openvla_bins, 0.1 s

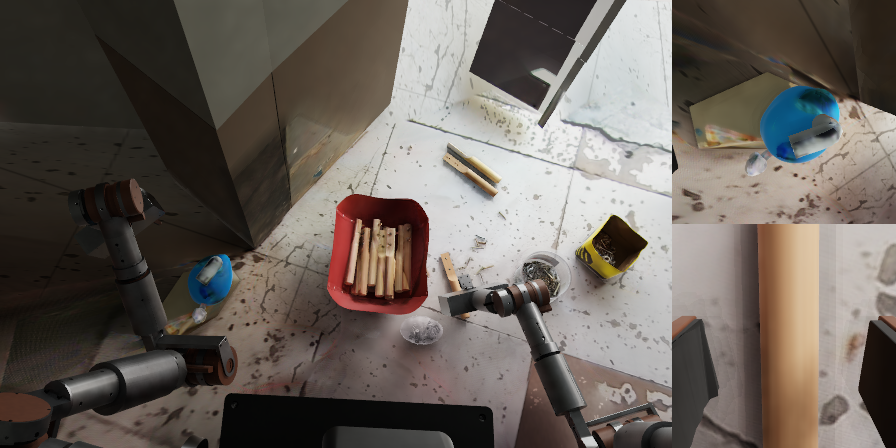R 308 179 1486, -8 8 99, 97 -21 10, 47. L -397 14 1218, -1 14 99, 79 -61 9, 72. Camera 1477, 1 -37 -93

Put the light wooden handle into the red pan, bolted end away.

128 129 131 128 128 128 160 128 128 128 128 128 128 255
